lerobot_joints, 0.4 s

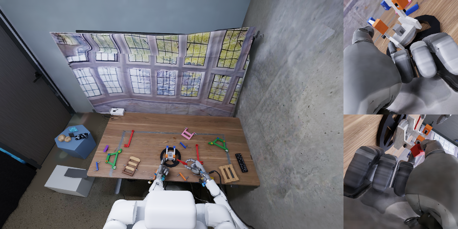R joints -92 -44 -7 -113 17 20 2, 384 -113 126, 13 96 -25, -94 20 28, 13, tips -48 -157 229, -47 -177 229, -23 -147 130, -4 -151 127, 16 -156 123. L joints 79 27 39 -126 -73 -20 53, 426 58 105, 84 -50 22, 18 -12 -98, 38, tips -69 143 224, -70 191 224, -30 149 127, -9 149 125, 11 154 120. Camera -87 5 1293, 65 0 -76, 2 -100 1
{"right_j1.pos": -91.6, "right_j2.pos": -43.9, "right_j3.pos": -7.1, "right_j4.pos": -112.6, "right_j5.pos": 16.7, "right_j6.pos": 20.1, "right_j7.pos": 1.7, "right_grip.pos": 14, "right_thumb_x.pos": -48.4, "right_thumb_y.pos": -157.0, "right_thumb_z.pos": 229.4, "right_index_x.pos": -47.2, "right_index_y.pos": -177.2, "right_index_z.pos": 229.4, "right_middle_x.pos": -22.7, "right_middle_y.pos": -147.1, "right_middle_z.pos": 130.1, "right_ring_x.pos": -4.2, "right_ring_y.pos": -151.2, "right_ring_z.pos": 127.5, "right_little_x.pos": 15.7, "right_little_y.pos": -155.9, "right_little_z.pos": 123.4, "left_j1.pos": 78.9, "left_j2.pos": 26.8, "left_j3.pos": 38.8, "left_j4.pos": -125.8, "left_j5.pos": -73.1, "left_j6.pos": -20.1, "left_j7.pos": 53.2, "left_grip.pos": 39, "left_thumb_x.pos": -69.3, "left_thumb_y.pos": 143.4, "left_thumb_z.pos": 223.9, "left_index_x.pos": -70.2, "left_index_y.pos": 191.2, "left_index_z.pos": 224.2, "left_middle_x.pos": -30.1, "left_middle_y.pos": 148.9, "left_middle_z.pos": 127.2, "left_ring_x.pos": -9.2, "left_ring_y.pos": 149.2, "left_ring_z.pos": 124.9, "left_little_x.pos": 10.5, "left_little_y.pos": 154.3, "left_little_z.pos": 120.2}

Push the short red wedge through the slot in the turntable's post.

{"right_j1.pos": -91.6, "right_j2.pos": -43.9, "right_j3.pos": -7.1, "right_j4.pos": -112.6, "right_j5.pos": 16.7, "right_j6.pos": 20.1, "right_j7.pos": 1.7, "right_grip.pos": 0, "right_thumb_x.pos": -48.4, "right_thumb_y.pos": -156.9, "right_thumb_z.pos": 229.4, "right_index_x.pos": -47.1, "right_index_y.pos": -176.8, "right_index_z.pos": 229.3, "right_middle_x.pos": -22.7, "right_middle_y.pos": -147.1, "right_middle_z.pos": 130.1, "right_ring_x.pos": -4.2, "right_ring_y.pos": -151.2, "right_ring_z.pos": 127.5, "right_little_x.pos": 15.7, "right_little_y.pos": -155.9, "right_little_z.pos": 123.4, "left_j1.pos": 76.6, "left_j2.pos": 25.1, "left_j3.pos": 39.3, "left_j4.pos": -124.8, "left_j5.pos": -72.8, "left_j6.pos": -19.0, "left_j7.pos": 54.9, "left_grip.pos": 39, "left_thumb_x.pos": -69.3, "left_thumb_y.pos": 143.4, "left_thumb_z.pos": 223.9, "left_index_x.pos": -70.3, "left_index_y.pos": 191.3, "left_index_z.pos": 224.2, "left_middle_x.pos": -30.1, "left_middle_y.pos": 148.9, "left_middle_z.pos": 127.2, "left_ring_x.pos": -9.2, "left_ring_y.pos": 149.2, "left_ring_z.pos": 124.9, "left_little_x.pos": 10.5, "left_little_y.pos": 154.3, "left_little_z.pos": 120.2}
